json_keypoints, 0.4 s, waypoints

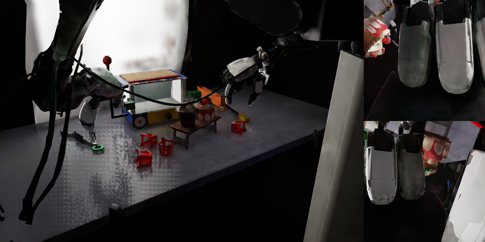R 378 -184 72, -23 23 -94, -55 -83 -7, 59, tips 40 111 70, 42 27 77, 27 74 5, 41 73 -7, 56 69 -19. L 470 283 106, 5 -31 -95, 27 -91 31, 85, tips 28 -129 76, 33 -16 81, 19 -74 13, 33 -75 -3, 47 -74 -14. Camera -288 583 412, 73 -56 -38, -61 -79 0
{"right": {"points": [405.3, -212.3, 185.6, 399.4, -151.7, 75.0, 355.8, -217.3, 69.5], "thumb": [40.1, 111.2, 69.7], "index": [41.7, 26.9, 76.6], "middle": [27.0, 73.9, 4.7], "ring": [41.3, 72.6, -7.2], "little": [56.3, 69.0, -18.9]}, "left": {"points": [463.8, 320.0, 219.8, 484.1, 234.6, 122.5, 456.0, 330.5, 89.4], "thumb": [28.3, -128.5, 76.3], "index": [33.1, -16.1, 81.4], "middle": [19.2, -73.9, 13.0], "ring": [32.6, -75.1, -2.5], "little": [46.8, -74.4, -14.4]}}

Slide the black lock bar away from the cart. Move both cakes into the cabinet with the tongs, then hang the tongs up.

{"right": {"points": [381.4, -188.6, 163.7, 373.2, -171.1, 41.4, 351.8, -227.5, 49.9], "thumb": [40.7, 104.8, 69.1], "index": [42.3, 33.7, 75.5]}, "left": {"points": [501.0, 310.6, 182.1, 530.5, 253.0, 70.2, 524.9, 348.6, 60.9], "thumb": [29.2, -125.3, 76.4], "index": [33.9, -19.4, 81.3]}}
